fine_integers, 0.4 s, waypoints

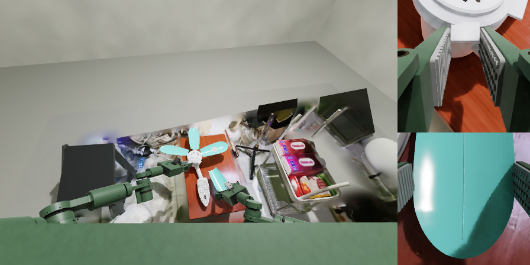R 452 -139 79, 48 16 -86, 46 -88 9, 71. L 597 57 86, 51 -53 -68, -55 -81 22, 22. Base. Camera 114 2 1005, 62 -1 -79, 0 -100 0
45195,-13888,7930,-28971,-7425,-8198,7129,59691,5679,8648,24621,-6312,9500,2156,0,0,0

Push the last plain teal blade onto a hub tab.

47762,-8404,10437,-28213,-10056,-8461,6061,59092,6162,8576,24459,-6584,9414,813,-3,8,0
